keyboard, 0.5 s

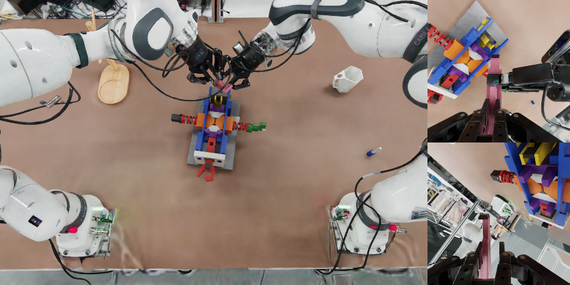R 19 752 477, -74 28 -61, 64 57 -51, 23. L 7 696 464, 48 87 -14, 72 -30 63, 10. Camera 1039, 0 94 34, 100 0 0

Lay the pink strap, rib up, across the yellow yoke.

R> d76 r12 w41 i13 q2 l2 z40 L> a1 f5 s3 e2 j1 x10
